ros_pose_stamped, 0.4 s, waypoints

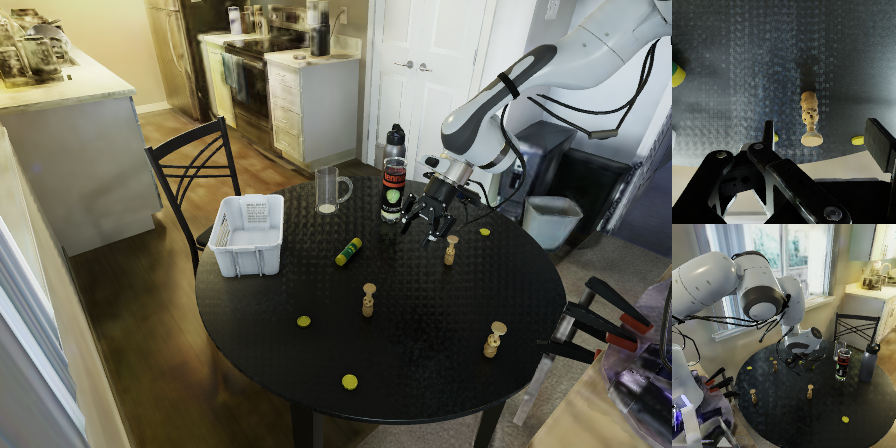R 583 27 156, 4 56 -83, -100 4 -2, 70. Camera 90 678 722, 65 -52 -55, -63 -78 1
pose: {position: {x: 0.5832, y: 0.0273, z: 0.1561}, orientation: {x: -0.664, y: 0.688, z: 0.197, w: 0.217}}
gripper: {position: 0.0698}

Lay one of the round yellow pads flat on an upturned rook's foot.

pose: {position: {x: 0.5855, y: -0.1539, z: 0.1541}, orientation: {x: -0.694, y: 0.711, z: 0.078, w: 0.080}}
gripper: {position: 0.0688}
